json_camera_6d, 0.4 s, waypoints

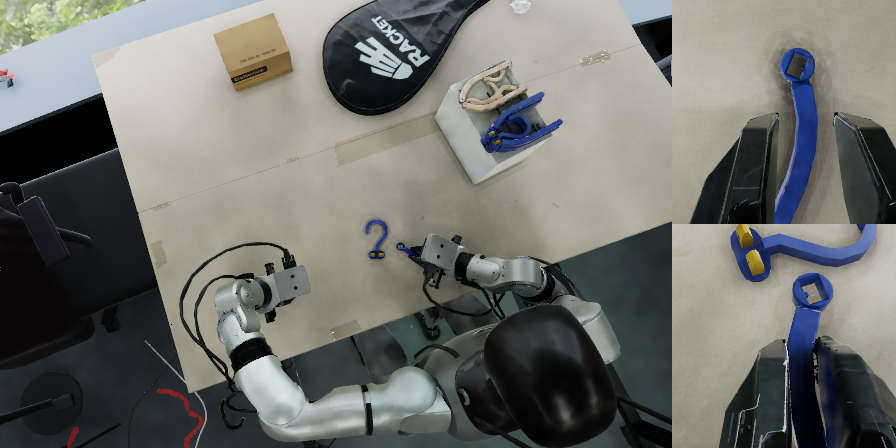R 156 60 908, -71 -14 68, 34 -93 16, 11. L -89 127 886, 41 4 91, 29 94 -18, 21. Camera 942, 0 -18 -98
{"right": {"position": [0.156, 0.060, 0.908], "rotation": [-0.612, -0.345, -0.711, 0.338, -0.927, 0.159], "gripper": 0.011}, "left": {"position": [-0.089, 0.127, 0.886], "rotation": [0.863, -0.338, -0.376, 0.291, 0.940, -0.177], "gripper": 0.021}}

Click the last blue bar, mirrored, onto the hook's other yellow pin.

{"right": {"position": [0.123, 0.074, 0.910], "rotation": [-0.612, -0.353, -0.708, 0.337, -0.926, 0.170], "gripper": 0.000}, "left": {"position": [-0.089, 0.135, 0.917], "rotation": [0.859, -0.349, -0.374, 0.304, 0.936, -0.175], "gripper": 0.022}}
